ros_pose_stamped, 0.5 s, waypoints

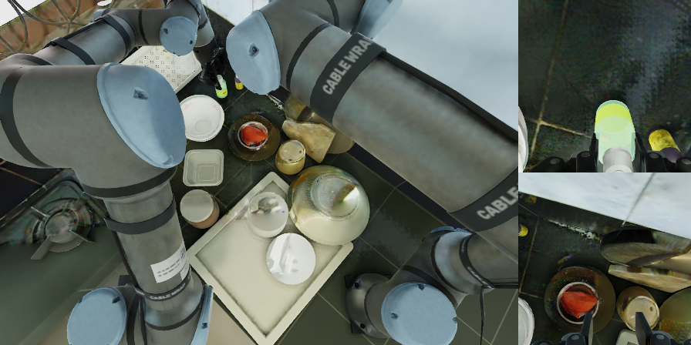R 510 -71 290, 11 -6 -99, -45 -89 1, 42. L 685 124 70, -9 -19 -98, 91 -41 0, 32. Camera 81 1 761, 37 -1 -93, -1 -100 0
right_pose: {position: {x: 0.5101, y: -0.0705, z: 0.2901}, orientation: {x: 0.971, y: -0.232, z: 0.061, w: 0.018}}
right_gripper: {position: 0.0416}
left_pose: {position: {x: 0.6851, y: 0.1239, z: 0.0698}, orientation: {x: 0.835, y: 0.540, z: -0.087, w: 0.056}}
left_gripper: {position: 0.0324}

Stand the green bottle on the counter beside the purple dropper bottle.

right_pose: {position: {x: 0.5101, y: -0.0704, z: 0.2903}, orientation: {x: 0.971, y: -0.232, z: 0.061, w: 0.018}}
right_gripper: {position: 0.0419}
left_pose: {position: {x: 0.6853, y: 0.1228, z: 0.0581}, orientation: {x: 0.836, y: 0.539, z: -0.087, w: 0.057}}
left_gripper: {position: 0.0000}
